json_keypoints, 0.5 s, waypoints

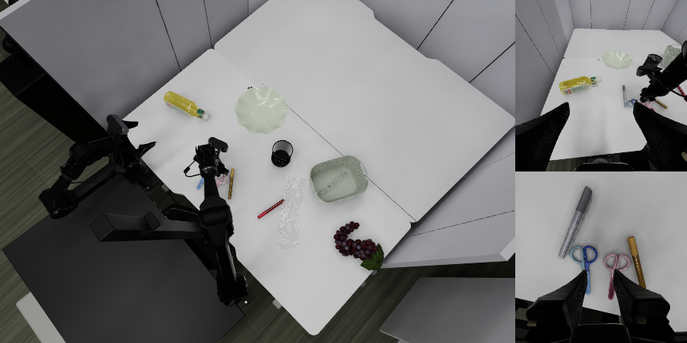R 227 99 66, 4 3 -100, 40 -91 -1, 40. L 100 308 250, 85 -2 -53, 0 -100 3, 100. Camera 77 -315 1392, 20 21 -96, 75 -66 1
{"right": {"points": [222.8, 94.9, 186.4, 214.9, 126.0, 66.9, 239.2, 71.1, 66.1]}, "left": {"points": [-1.4, 310.7, 313.7, 99.9, 248.4, 251.7, 100.2, 368.1, 247.6]}}

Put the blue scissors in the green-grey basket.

{"right": {"points": [189.7, 118.9, 174.2, 178.5, 147.1, 54.3, 203.2, 93.1, 54.0]}, "left": {"points": [-1.4, 310.7, 313.8, 99.9, 248.3, 251.8, 100.2, 368.1, 247.7]}}
